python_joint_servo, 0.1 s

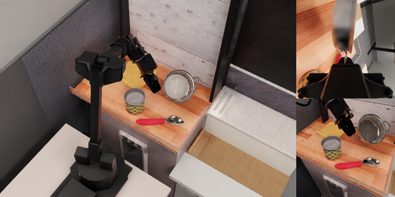R joints 20 21 13 -36 89 55, 291 0 91, -22 -73 -64, -30 -57 76, 3. Camera -287 -350 980, 49 32 -81, 54 -84 0
arm.servo_j([0.344, 0.371, 0.229, -0.620, 1.554, 0.960])
arm.gripper.move(0.003)

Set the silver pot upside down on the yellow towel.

arm.servo_j([0.387, 0.311, 0.248, -0.604, 1.516, 0.980])
arm.gripper.move(0.000)
